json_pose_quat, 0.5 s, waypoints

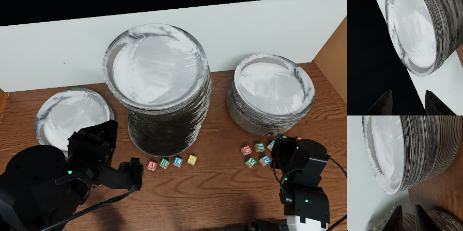R 270 -334 269, 81 -25 -54, -51 17 -84, 14. L 239 127 521, 84 -33 -42, -28 39 -88, 31. Camera 54 11 912, 46 -3 -89, -10 -99 -2
{"right": {"position": [0.270, -0.334, 0.269], "rotation": [0.286, -0.515, 0.709, -0.388], "gripper": 0.014}, "left": {"position": [0.239, 0.127, 0.521], "rotation": [0.359, -0.378, 0.753, -0.402], "gripper": 0.031}}

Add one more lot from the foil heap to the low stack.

{"right": {"position": [0.270, -0.335, 0.261], "rotation": [0.281, -0.517, 0.717, -0.374], "gripper": 0.013}, "left": {"position": [0.240, 0.127, 0.522], "rotation": [0.356, -0.381, 0.753, -0.403], "gripper": 0.032}}
